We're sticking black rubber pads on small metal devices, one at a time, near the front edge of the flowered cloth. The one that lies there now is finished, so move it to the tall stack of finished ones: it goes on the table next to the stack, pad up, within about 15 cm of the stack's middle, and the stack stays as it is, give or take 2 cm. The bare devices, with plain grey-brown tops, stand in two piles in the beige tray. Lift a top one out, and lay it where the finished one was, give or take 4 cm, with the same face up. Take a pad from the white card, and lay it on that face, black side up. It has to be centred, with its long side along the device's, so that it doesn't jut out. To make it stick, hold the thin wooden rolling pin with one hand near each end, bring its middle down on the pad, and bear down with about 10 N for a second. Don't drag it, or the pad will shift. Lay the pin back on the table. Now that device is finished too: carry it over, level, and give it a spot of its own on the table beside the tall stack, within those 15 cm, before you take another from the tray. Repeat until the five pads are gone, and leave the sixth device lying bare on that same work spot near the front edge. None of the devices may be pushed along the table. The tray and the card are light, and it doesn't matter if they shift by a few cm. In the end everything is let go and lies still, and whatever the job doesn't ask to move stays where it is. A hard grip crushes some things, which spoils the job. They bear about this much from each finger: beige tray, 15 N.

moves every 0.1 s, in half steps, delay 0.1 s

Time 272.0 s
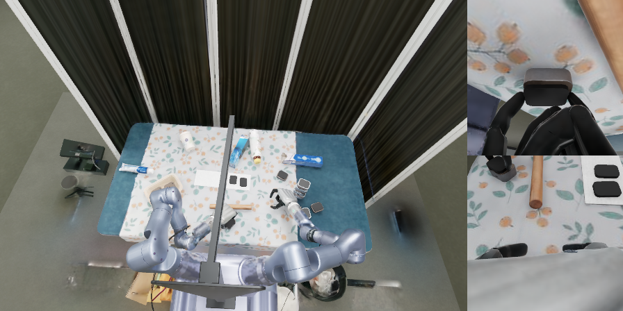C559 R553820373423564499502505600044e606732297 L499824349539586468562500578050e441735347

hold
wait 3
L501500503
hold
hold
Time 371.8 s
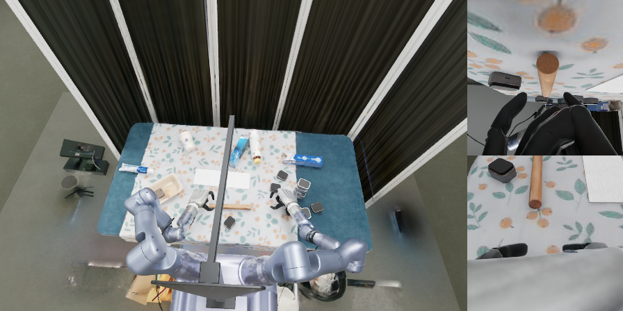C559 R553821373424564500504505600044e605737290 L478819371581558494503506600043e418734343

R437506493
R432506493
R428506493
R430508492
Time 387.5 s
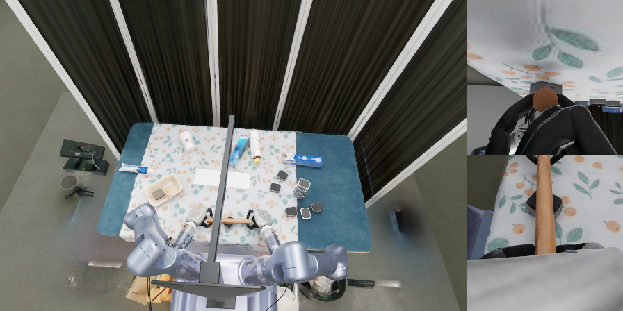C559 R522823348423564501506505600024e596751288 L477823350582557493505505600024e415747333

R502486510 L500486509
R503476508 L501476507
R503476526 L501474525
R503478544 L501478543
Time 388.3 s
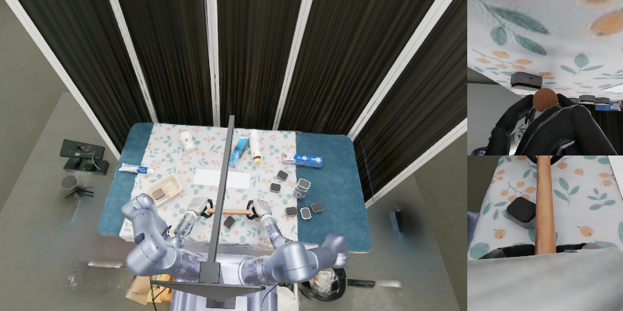C559 R522819360423564500506507600024e597748297 L477819363582557492505506600024e415738339

R503506544 L503506544
R502514528 L500514527
R502520519 L501522516
R502520514 L501522512
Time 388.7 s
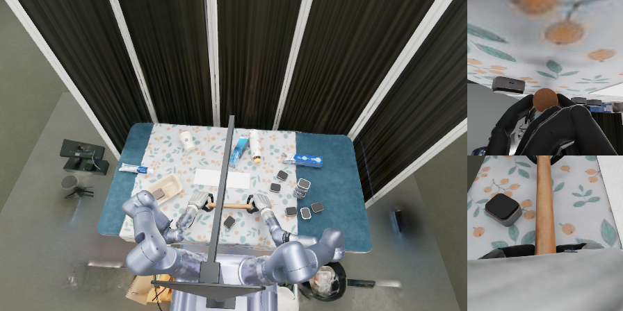C559 R522823367423564500506507600024e595748302 L477823370582557492505506600024e416736341

R500514513 L499514511
R500510509 L498510508
R501508507 L499510506
R500510504 L498510504
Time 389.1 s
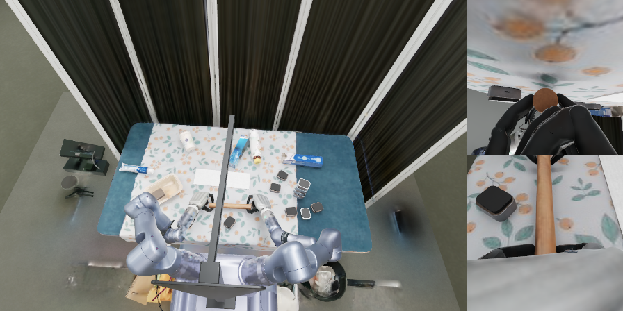C559 R523826369423564500506506600024e593750302 L478826371582557492505506600024e417738340

R500510504 L499510502
R500508504 L499510502
R502506505 L501508503
R500502504503498499530 L499502502502500501530
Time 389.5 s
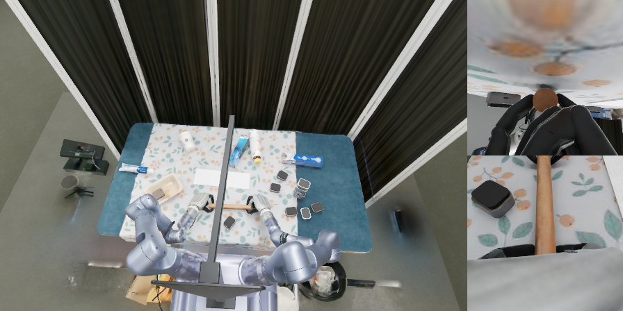C559 R522829369423564500506506600024e592751301 L477829371582557493505506600024e418740340

R500498504503498499530 L499498502502500501530
R501498503501500498520 L499498502500500500521
R497496501502500501506 L500496504500500500506
R496496503 L500496504
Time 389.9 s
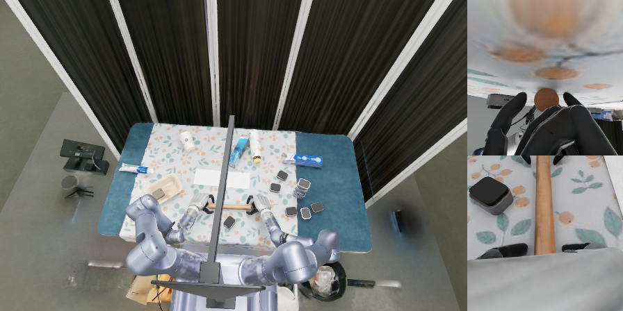C559 R523829369423564501506506600043e592751301 L477829371582557492505506600043e418740339

L500498504e494502495
L500498504e494504495
hold
hold
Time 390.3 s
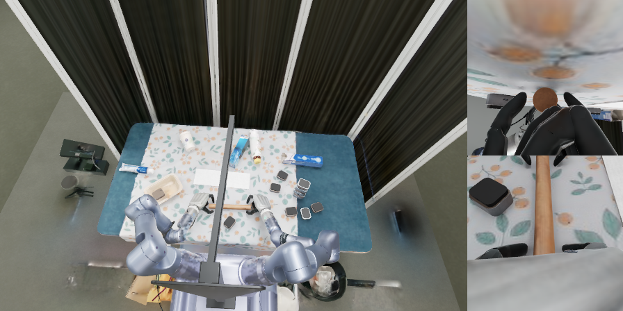C559 R523829369423564501506505600043e592751301 L477829371581557492505506600044e417740339

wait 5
L500488500
L500476500
L487468503501496503513
L473466504502494505513
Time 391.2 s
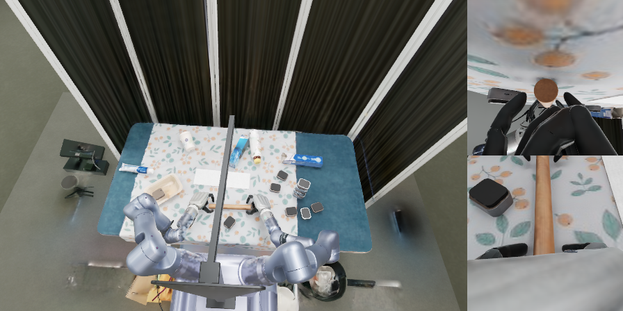C559 R523829369423564501505505600043e592751301 L477826371581558492505506600046e416738340

R500488500 L453472505499490511507
R500476500 L438478507498488513500
R498468499503494495500 L434484507497486514500
R492466494505486489500 L430490505498486517500
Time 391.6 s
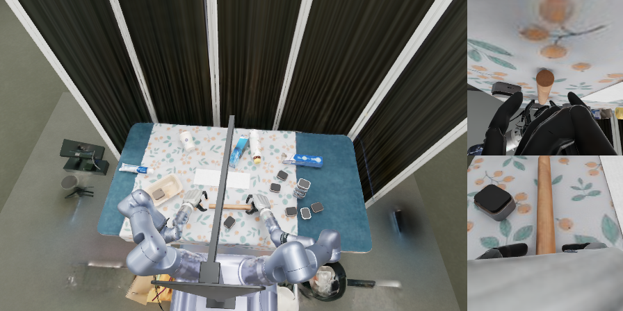C559 R522826369423564500504505600043e593750302 L467821372577564497498507600053e412732341

R483474485507478486523 L431490503497486514500
R480482481508474484523 L430490505497486514500
R479488480509474482512 L428492504496486516500
R479492480510474480505 L430492505497486514500
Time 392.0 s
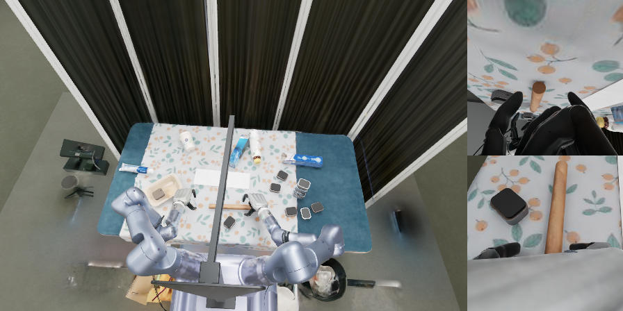C559 R518821366431572492489500599062e595746306 L453819373569572503488508599053e408727341

R477496479511472483500 L431492508499486515500
R479496480511472483500 L430492510498486517500
R479498480510472480500 L432492511496486516500
R477498479509472482500 L433490513497486514500e482476495
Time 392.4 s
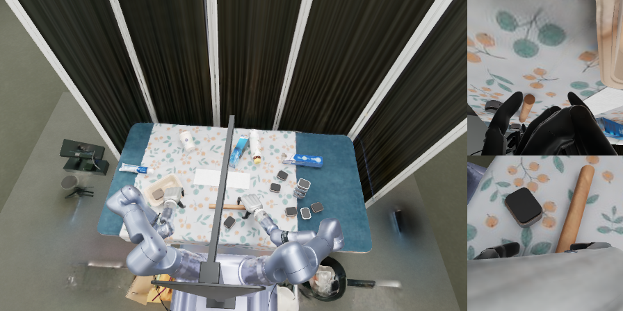C559 R513820362443581486469495595063e594743311 L439817375560579508477507597053e406723341

R479500480509474482500 L436488515497488514500e485478495
R479500480510472480500 L435490514497486514500
R479500480509472482500 L436492517499486515500
R480502481509474482500 L436492520499486515500
